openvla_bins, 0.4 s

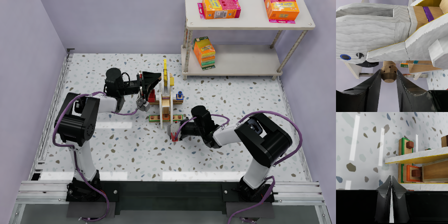R 10 64 1019, -88 0 48, -5 -99 -10, 0. L -39 -144 964, 99 -13 8, 0 53 85, 26. Camera 961, 1 -49 -87

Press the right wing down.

128 128 128 128 128 128 0 128 128 129 128 128 128 0
